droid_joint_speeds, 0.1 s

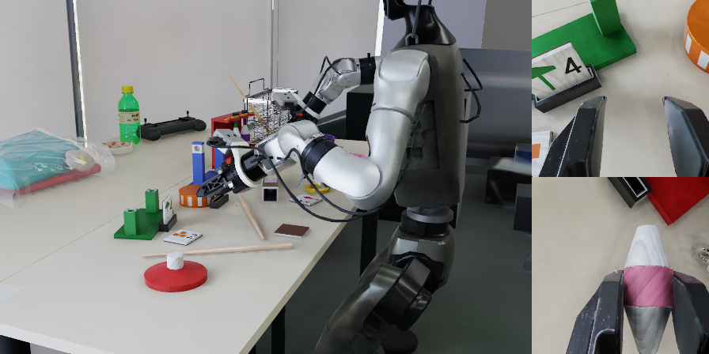R joints -34 -76 32 -3 45 44 23, 335 -254 58, 56 18 -81, 62 -74 26, 23. L joints -12 37 -5 -29 -42 58 20, 335 179 54, 84 -5 -54, -17 -97 -17, 32. Camera -159 1178 400, 34 -90 -27, -93 -35 0

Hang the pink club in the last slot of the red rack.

[-0.38, -0.01, 0.42, -0.16, -0.61, -0.02, 0.29, 0.85, -0.65, -0.04, -0.14, 0.04, -0.43, 0.95, 0.08, 0.62]
